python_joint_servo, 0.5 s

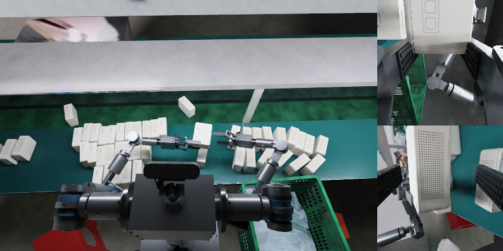R joints 115 -81 -60 -91 70 112 18, 445 -200 237, 31 88 -37, -6 -37 -93, 86. L joints -102 -95 118 -90 -85 65 -14, 399 -106 234, -6 -100 0, 0 0 100, 46. Camera -185 -38 1352, 54 -1 -84, 1 -100 2
right.servo_j([2.015, -1.420, -1.055, -1.589, 1.214, 1.949, 0.312])
right.gripper.move(0.086)
left.servo_j([-1.780, -1.659, 2.067, -1.563, -1.484, 1.137, -0.249])
left.gripper.move(0.046)

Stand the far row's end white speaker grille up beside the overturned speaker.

right.servo_j([1.923, -1.537, -0.960, -1.326, 1.368, 1.866, 0.051])
right.gripper.move(0.074)
left.servo_j([-1.784, -1.645, 2.076, -1.562, -1.494, 1.127, -0.248])
left.gripper.move(0.000)
